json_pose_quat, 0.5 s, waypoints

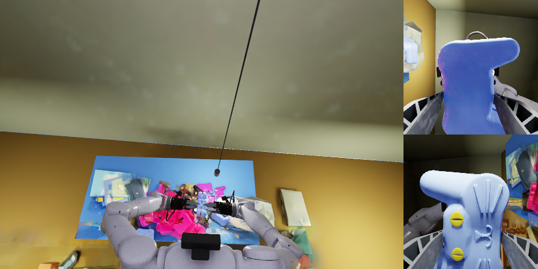R 251 -17 325, 5 100 0, -9 1 -100, 57. L 249 22 326, -5 -100 0, 8 -1 100, 57. Camera 55 5 1532, 48 1 -88, 4 -100 1
{"right": {"position": [0.251, -0.017, 0.325], "rotation": [0.708, -0.704, 0.051, 0.016], "gripper": 0.057}, "left": {"position": [0.249, 0.022, 0.326], "rotation": [0.704, 0.709, 0.012, -0.045], "gripper": 0.057}}

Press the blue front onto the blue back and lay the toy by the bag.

{"right": {"position": [0.252, -0.009, 0.324], "rotation": [0.708, -0.705, 0.051, 0.014], "gripper": 0.016}, "left": {"position": [0.248, 0.021, 0.326], "rotation": [0.705, 0.708, 0.012, -0.046], "gripper": 0.017}}
